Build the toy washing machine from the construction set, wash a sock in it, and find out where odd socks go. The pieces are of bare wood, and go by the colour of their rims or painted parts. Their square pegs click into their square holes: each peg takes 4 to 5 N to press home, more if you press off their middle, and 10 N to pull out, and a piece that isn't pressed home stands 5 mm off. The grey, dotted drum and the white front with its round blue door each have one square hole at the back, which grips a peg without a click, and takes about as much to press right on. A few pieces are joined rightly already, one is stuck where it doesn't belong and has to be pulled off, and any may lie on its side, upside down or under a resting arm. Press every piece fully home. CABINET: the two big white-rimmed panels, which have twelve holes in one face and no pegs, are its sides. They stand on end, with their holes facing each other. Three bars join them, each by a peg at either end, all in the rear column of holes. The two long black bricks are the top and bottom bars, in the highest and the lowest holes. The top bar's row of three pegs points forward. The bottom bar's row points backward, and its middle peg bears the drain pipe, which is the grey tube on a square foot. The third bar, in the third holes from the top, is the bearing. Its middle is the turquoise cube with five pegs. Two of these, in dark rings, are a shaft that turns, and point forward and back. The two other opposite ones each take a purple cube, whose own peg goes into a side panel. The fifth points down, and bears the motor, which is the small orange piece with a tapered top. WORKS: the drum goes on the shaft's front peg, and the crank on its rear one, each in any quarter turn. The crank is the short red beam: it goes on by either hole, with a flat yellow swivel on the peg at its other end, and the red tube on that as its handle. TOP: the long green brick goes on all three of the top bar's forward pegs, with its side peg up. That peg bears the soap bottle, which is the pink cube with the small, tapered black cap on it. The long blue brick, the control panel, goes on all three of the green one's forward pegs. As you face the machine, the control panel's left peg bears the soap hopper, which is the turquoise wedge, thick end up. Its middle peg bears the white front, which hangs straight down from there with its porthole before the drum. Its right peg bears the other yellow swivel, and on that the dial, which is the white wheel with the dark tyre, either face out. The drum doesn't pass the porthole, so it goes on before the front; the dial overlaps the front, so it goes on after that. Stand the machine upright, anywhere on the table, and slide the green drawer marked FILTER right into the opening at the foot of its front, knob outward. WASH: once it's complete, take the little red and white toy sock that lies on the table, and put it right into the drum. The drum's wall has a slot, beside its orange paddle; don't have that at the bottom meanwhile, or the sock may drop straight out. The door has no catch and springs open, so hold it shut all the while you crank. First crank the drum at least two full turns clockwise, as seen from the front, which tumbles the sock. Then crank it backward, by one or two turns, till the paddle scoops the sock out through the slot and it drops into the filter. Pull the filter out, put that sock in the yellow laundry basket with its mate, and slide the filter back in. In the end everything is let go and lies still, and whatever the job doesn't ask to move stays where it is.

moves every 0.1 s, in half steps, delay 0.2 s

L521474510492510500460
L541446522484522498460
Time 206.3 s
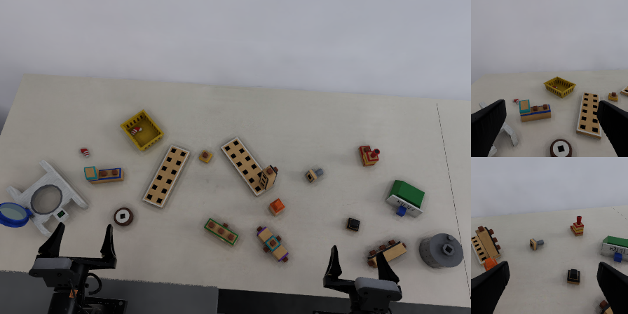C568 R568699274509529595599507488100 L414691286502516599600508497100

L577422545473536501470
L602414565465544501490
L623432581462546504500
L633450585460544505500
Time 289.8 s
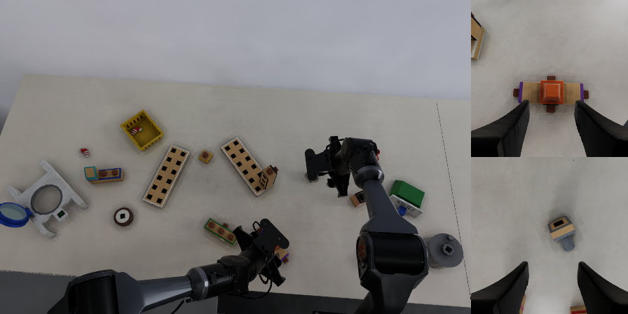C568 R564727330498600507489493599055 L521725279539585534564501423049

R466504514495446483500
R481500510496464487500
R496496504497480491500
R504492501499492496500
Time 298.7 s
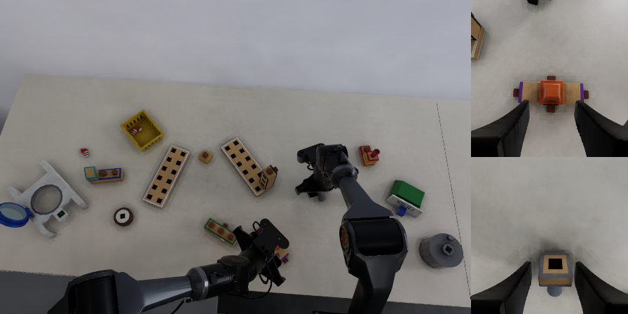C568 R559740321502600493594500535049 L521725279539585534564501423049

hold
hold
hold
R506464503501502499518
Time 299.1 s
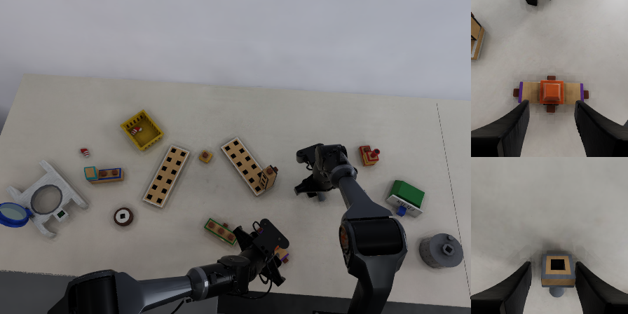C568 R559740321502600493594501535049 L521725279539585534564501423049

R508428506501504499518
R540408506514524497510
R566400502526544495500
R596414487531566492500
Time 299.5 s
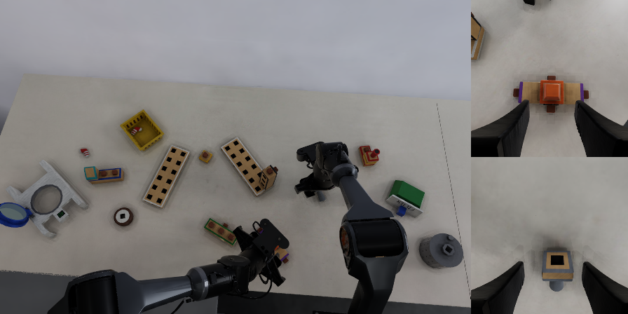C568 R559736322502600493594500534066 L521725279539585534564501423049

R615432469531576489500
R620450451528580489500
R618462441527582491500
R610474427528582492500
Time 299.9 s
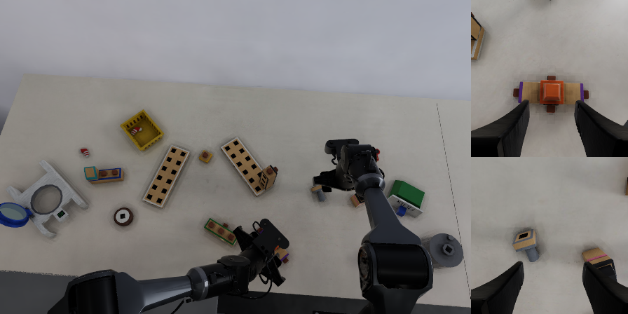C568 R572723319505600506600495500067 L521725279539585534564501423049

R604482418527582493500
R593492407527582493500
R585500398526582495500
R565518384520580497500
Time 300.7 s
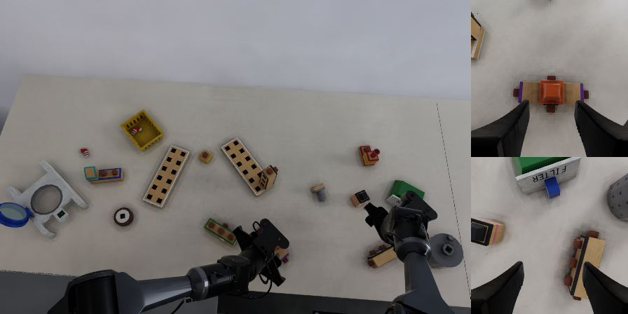C568 R598725286521597514559499419067 L521725279539585534564501423049

R509508472503516497500
R511496495503504494500
R510492499
R509494497
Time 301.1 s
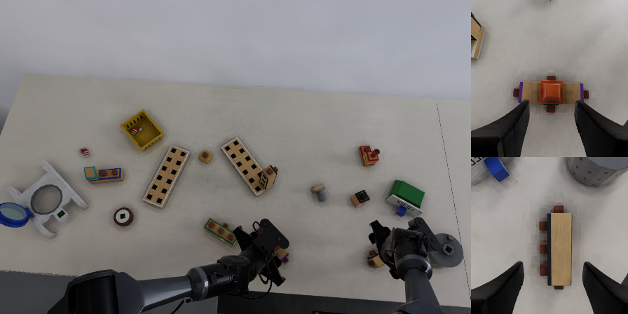C568 R598730276521597510542500409067 L521725279539585534564501423049

R507494499
R507494499
R507494499
R507494499
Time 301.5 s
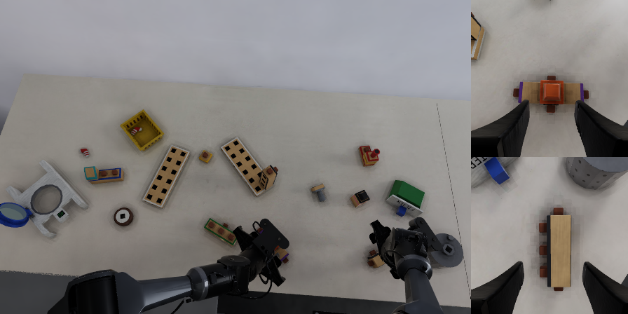C568 R599730276522597510542500409067 L521725279539585534564501423049

R507494499
R507494499
R506496497
R503498497
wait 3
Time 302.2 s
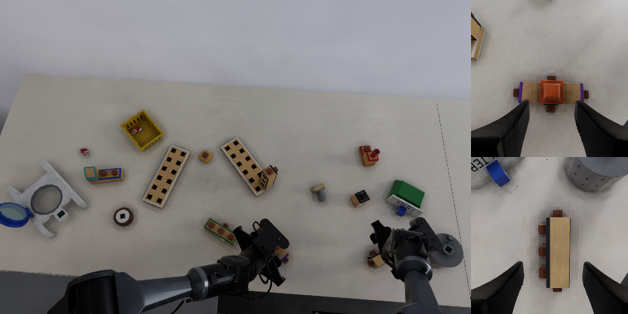C568 R599729276523597511543500410067 L521725279539585534564501423049

R508518500
R513532502500498500500
R513536502
R508538500
R506536500
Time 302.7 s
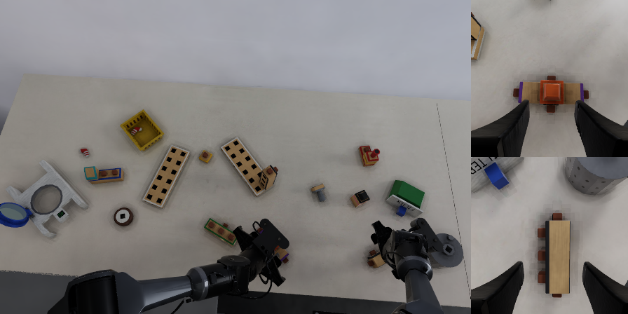C568 R601731277524596512543501410067 L521725279539585534564501423049

R506528500
R503526500
R503524500
R503526497
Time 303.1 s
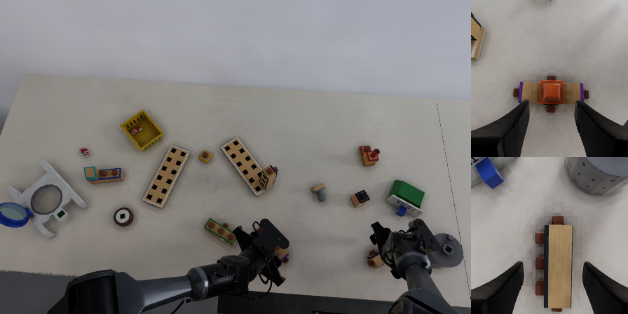C568 R602735277524596512544501410067 L521725279539585534564501423049

R503524497
R503522497
R501520499
R500516497
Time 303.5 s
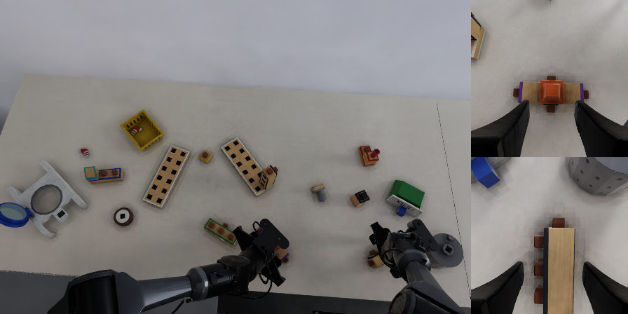C568 R603738277524596513544501410067 L521725279539585534564501423049

R499512496
R497510494
R497510494
R499508496
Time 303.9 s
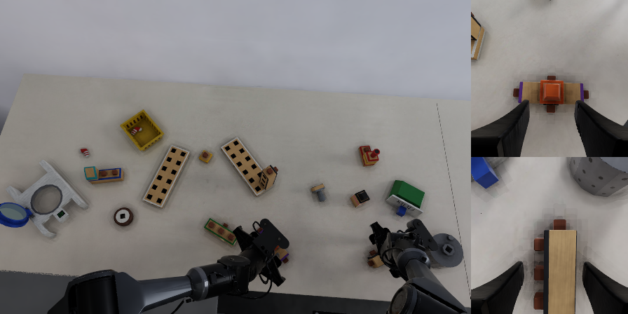C568 R603739278524596513544501410067 L521725279539585534564501423049

R500506497
R500504497
R500504497
R500504497
R499504499
R499504499
R499504499
R499504499
R499504499
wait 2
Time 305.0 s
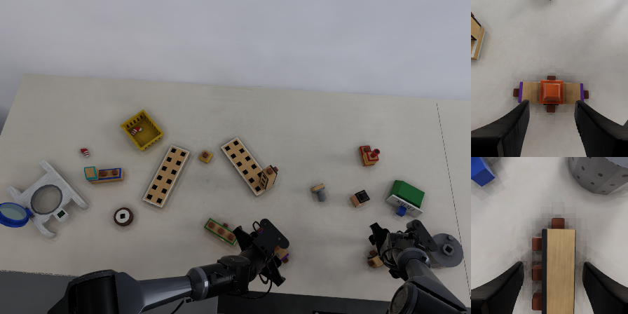C568 R603740277524596512544500410067 L521725279539585534564501423049

hold
hold
hold
R500500500501500501460
R500500500501500501460
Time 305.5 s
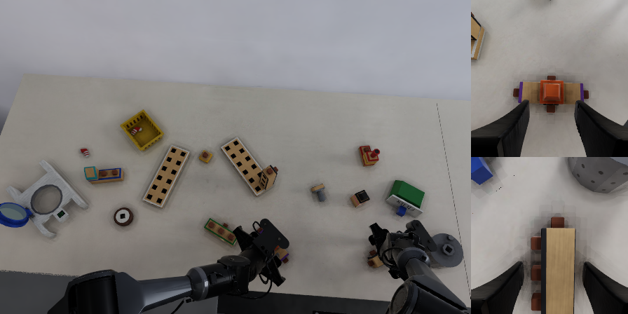C568 R603741277524596511544500410067 L521725279539585534564501423049

R500500500501500501460
R500500500500500500460
R500500500500500500460
R500500500501500501460
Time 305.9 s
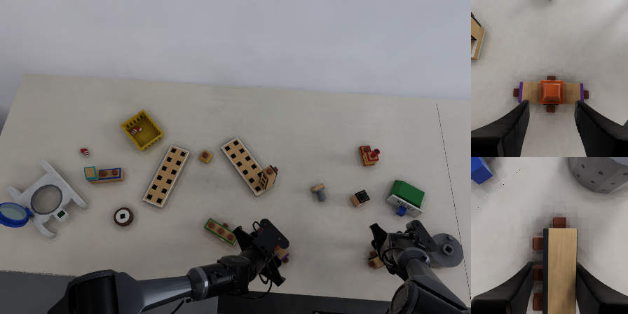C568 R603741277523597511544500410043 L521725279539585534564501423049

hold
hold
R487468501503496503490 L486476505496494490506
R475436502503492506490 L472452511492490483506
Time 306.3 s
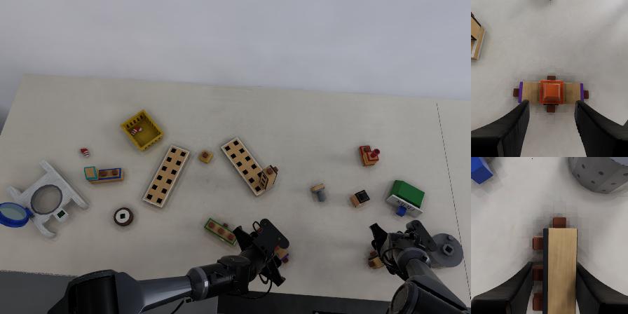C568 R603741277523597511544500410043 L521725279539585534564501423049

R425432503511474514490 L446422516492484472500
R380442502518460524490 L425404529492480466500
R346454508528446532490 L417390538503484466500
R333460509533438534490 L417384547513486468500
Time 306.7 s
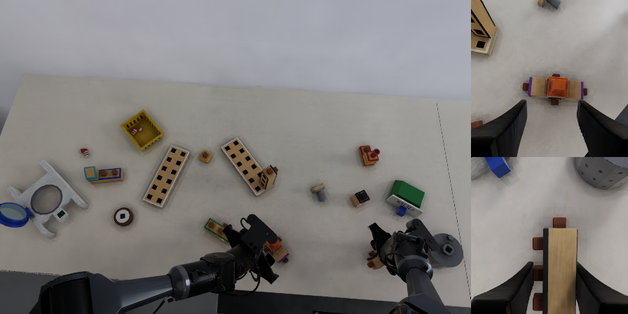C568 R597733277518597516550505414043 L514717280545583534569492428055

R327460512536436534490 L421380554519484471500
R329460513539434535490 L423380558519480473500
R375468512537446512490 L426388558503468472500
R422476512534458489490 L427402554489458469500
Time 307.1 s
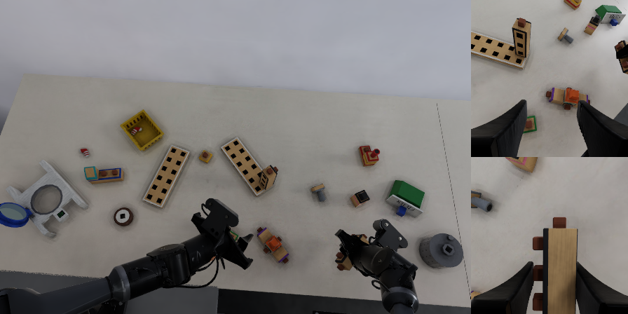C568 R570727278491594534572530437043 L501697287555572543574482435055

R495478530533482468490 L439438534468454470500
R550476552535502455490 L453464518455454471500
R558460574544506460490 L470500495447462479500
R541444588553502465490 L482524481442468486500
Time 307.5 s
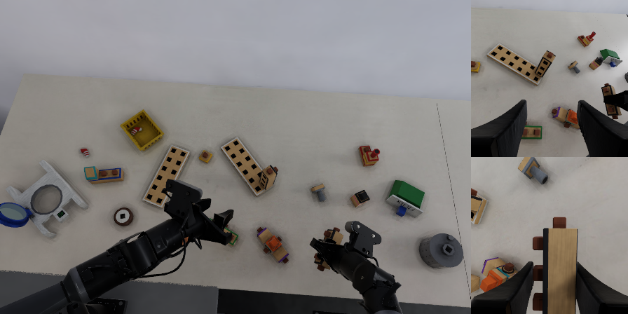C568 R559724280486588546585534459043 L489683295556566551582465455055

R493434590557488481490 L491544467445476495500
R456428587557478495490 L495560460446482502500
R407436568551466506490 L499566459452486505500
R427456540531470512490 L500546475467490504500
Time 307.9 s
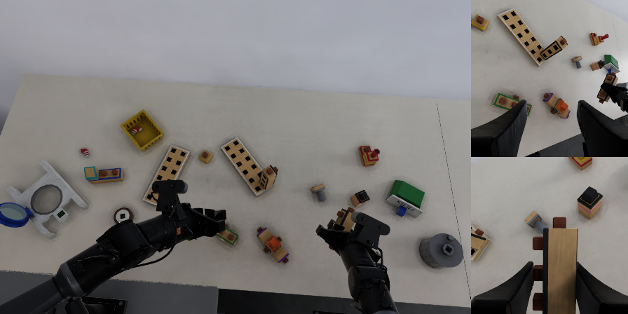C568 R564716293501574568590529467043 L486686291553576539585449484055

R427464529525468515490 L500544475470490504500
R440474516517472514490 L497532486479494504500
R395480496510452524490 L497526491484496504500
R360484474502438531490 L496516499493498504500
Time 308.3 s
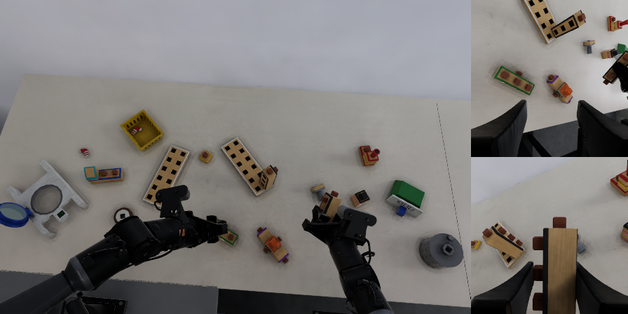C568 R553709300487560579592538486043 L486693286550582527586449498055

R344498440488430534490 L499512501
R343510416475428532490 L497510503
R349516399467428529490 L497510503
R356516392464428526490 L497510503
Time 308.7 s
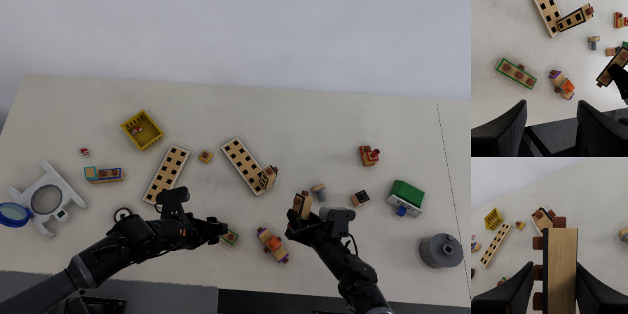C568 R534707297455555571584552513043 L486694285549584524586449501055

R350492417480432531490 L497510503
R340468444494436537490 L497510503
R350456475508450540490 L497510503
R364450495516462540490 L497510503
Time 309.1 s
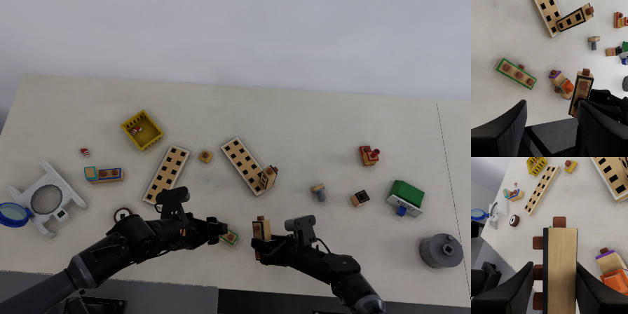C568 R510711280425556536566568532043 L486694285549584524586449501055

R414460506514480528490 L499510504
R456470506511492517490 L499510504
R482478504508498509490 L499508504
R489484503506498506490 L497508503
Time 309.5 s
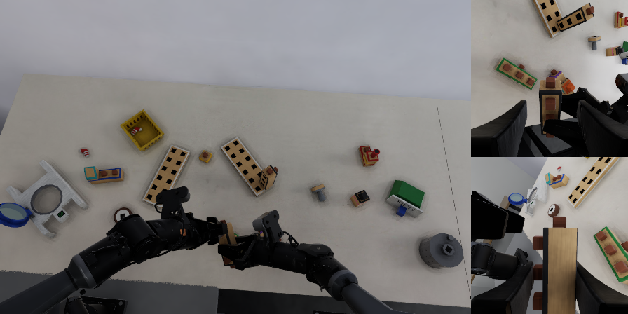C568 R491707278411541521546576546043 L486694285549584524586449501055

R491486503504498504490 L497506503
R491486503504498504490 L497506503
R491486503504498504490 L497506503
R491486503504498504490 L499506504
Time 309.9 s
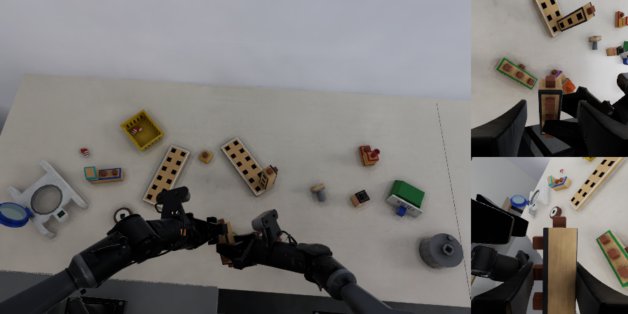C568 R490706278411540522545576546043 L486695285549584524586449501055

R491486503504498504490 L497506503
R491486503504498504490 L500506503
R493488501 L500504503
R496490501 L500504503
R497494500 L500504503
R499496501 L499504501
R500496500 L500504503
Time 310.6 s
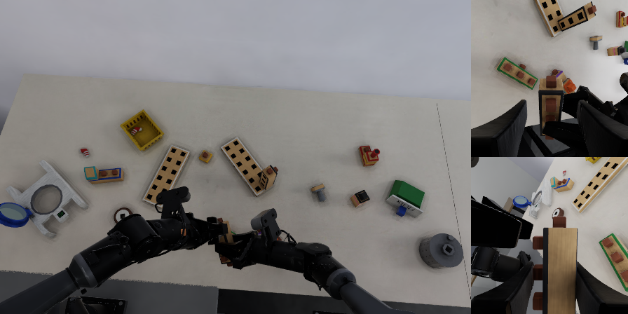C568 R489705279410538521544576548043 L486695285549584523586450501055

R500496500 L500504503
L500504503
L499504501
L500504503
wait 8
L507508502
L514516503500500497500
L520522506
L520524509
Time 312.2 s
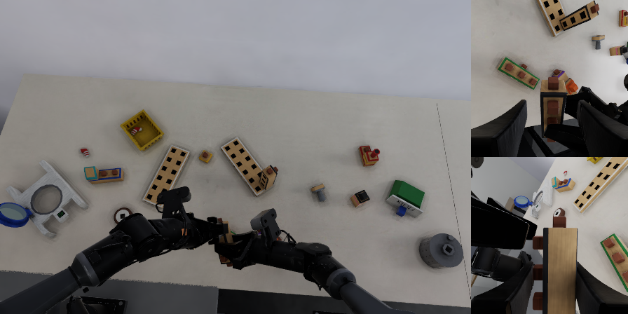C568 R489705278410538521544576548043 L486696285548585523587451502055

L515520504
L516516502
L516514499
L516516499
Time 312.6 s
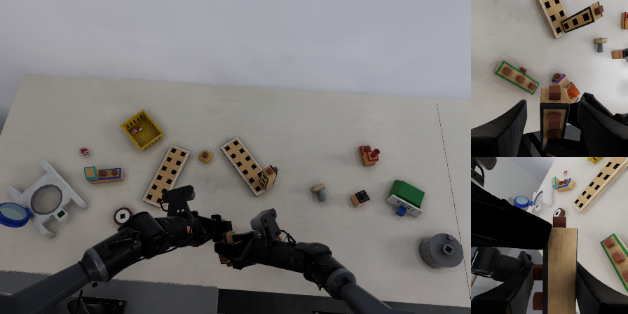C568 R489705278410538521544576548043 L488700287548585524587450503055

L513516499
L513514499
L513512499
L510506496
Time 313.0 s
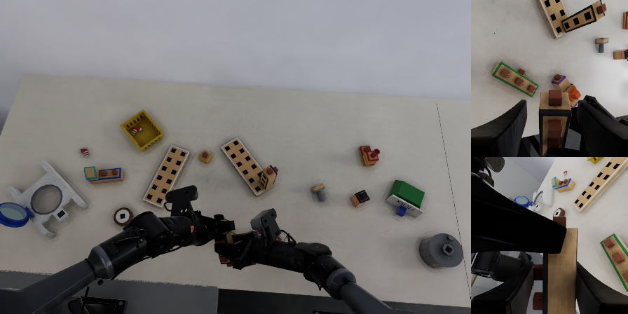C568 R489705279410538521544576548043 L489702288548585524587450503055

L507504496
L506502494501502499460
L506502494501502499460
L506502494501502499460
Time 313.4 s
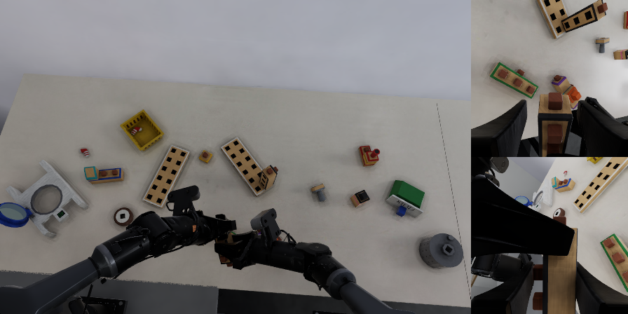C568 R489705279410538521544576548043 L490703288548585524587450503048

L504502496501502499470
L504502496501502499470
L504502496501502499470
L504502496
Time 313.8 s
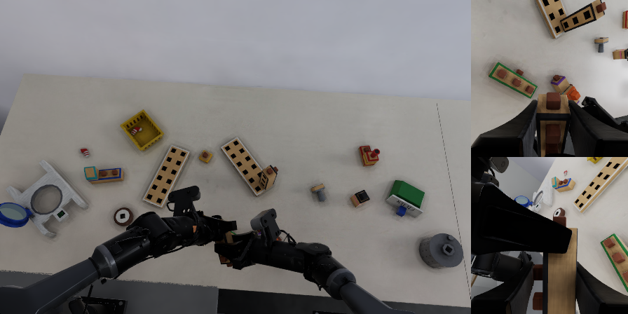C568 R489705278410538521544576548043 L490703288548584524587450502031

L504502496
L503502494
L503502494
L503502494
L503502494
L503502494
L501502496
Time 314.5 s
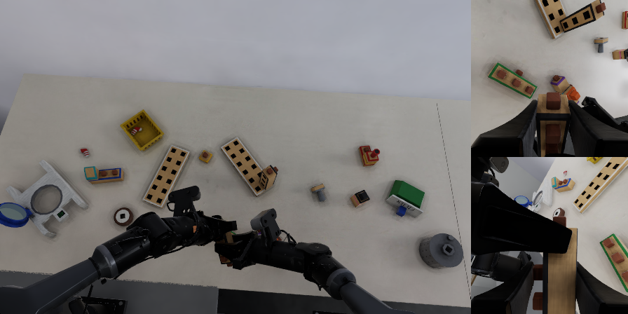C568 R489705279410538521544576548043 L490703288548584524586450502031

L501500496
hold
hold
hold
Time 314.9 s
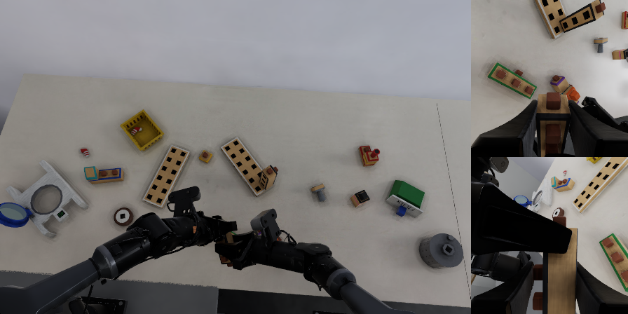C568 R489705278410539521544576548043 L491703288549584524586449502031

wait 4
R497498500500500500514
R497498500500500500514
R499498501500500500512
R503506500 L498496507
R506510500 L498494510
R506512500 L498494510
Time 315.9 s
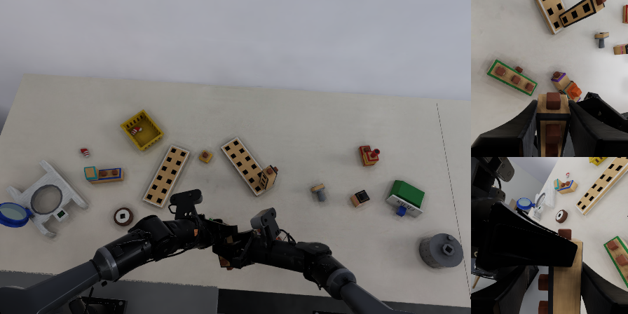C568 R489703279409536521542577548055 L491704286549584523587450499031

R504512499 L498494510
R504512499 L498496510
R504512499 L498496510
R506512500 L498494507
R506512500 L500496506
R506512500 L500496506
R504512499 L500496506
R504512499 L498496507
R504512499 L498496507
R506512500 L500496506
R506510500 L500496506
R504510499 L500494506
R504512499 L500496506
R504512499 L500496506
R506512500 L500496506
R506512500 L500496506
R506512500 L500496506
R504510499 L500496506
R504510499 L500496506
R504510499 L500496506
R504510499 L500496503
R504510499
R504510499
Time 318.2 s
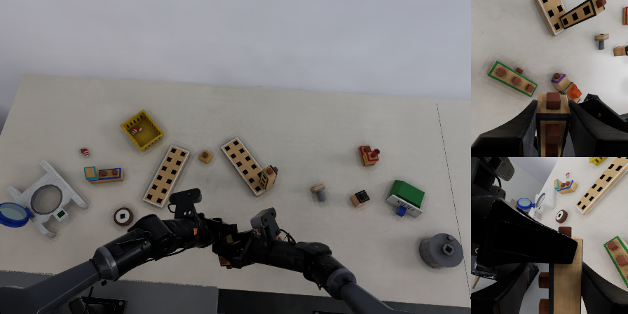C568 R489703279409537521542577548055 L491704287549584524587450500031

R504510499
R504510499
R503510500
R503508500
R503508500
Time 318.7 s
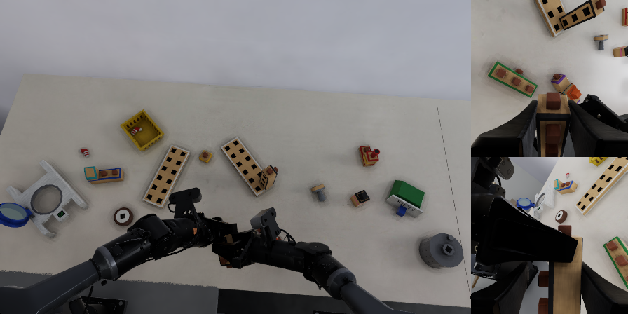C568 R489704279409537521542577548055 L491704287549584524587450500031

R521502496
R537496492499502499500
R534498492
R533496488
